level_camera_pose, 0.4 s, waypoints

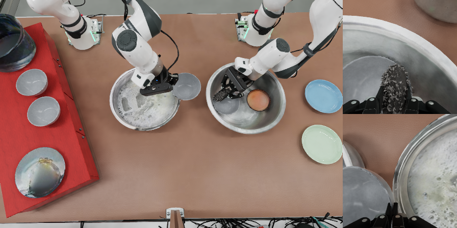R -9 826 415, 36 93 2, -93 36 -4, 5. L 259 956 437, -48 86 -19, -51 -10 85, 35. Camera 1046, -1 95 33, 100 1 0
R498707354536593502407536496005 L565739359452586481449490585035

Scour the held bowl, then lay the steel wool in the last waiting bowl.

R498706353536593502407536496000 L568734350456585473447500585000
